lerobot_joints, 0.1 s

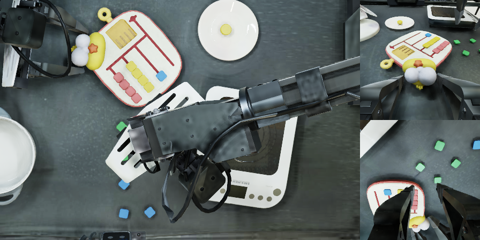R joints 17 21 4 -1 63 -116, -124 -45 64, 1 2 -100, -70 71 1, 31. L joints 5 19 58 16 -50 -7, -9 58 18, -14 -87 -47, -99 13 5, 52. Camera -114 -1 884, 0 -11 -99, 0 -99 11
{"right_j1.pos": 16.9, "right_j2.pos": 21.0, "right_j3.pos": 3.6, "right_j4.pos": -1.2, "right_j5.pos": 63.2, "right_j6.pos": -116.0, "right_grip.pos": 49, "left_j1.pos": 5.2, "left_j2.pos": 19.4, "left_j3.pos": 57.7, "left_j4.pos": 15.7, "left_j5.pos": -49.5, "left_j6.pos": -6.7, "left_grip.pos": 84}

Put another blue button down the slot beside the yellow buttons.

{"right_j1.pos": 21.2, "right_j2.pos": 26.1, "right_j3.pos": -4.4, "right_j4.pos": -0.7, "right_j5.pos": 66.5, "right_j6.pos": -114.4, "right_grip.pos": 50, "left_j1.pos": 5.2, "left_j2.pos": 19.4, "left_j3.pos": 57.7, "left_j4.pos": 15.7, "left_j5.pos": -49.5, "left_j6.pos": -6.7, "left_grip.pos": 23}
